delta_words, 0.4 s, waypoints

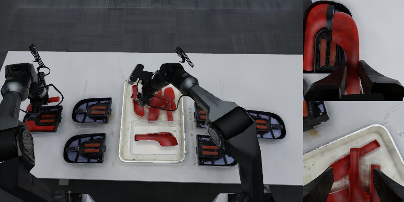R -48 770 406, -46 88 14, 39 6 92, 64. L -420 735 361, -17 98 9, -4 -10 99, 20. Camera 856, -1 90 43, 100 2 0

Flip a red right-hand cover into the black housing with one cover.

R left 1 up 1 near 1 tipaway 0 open 1 L left 18 down 19 near 5 tipnear 4 cw 2 tipleft 2 close 20
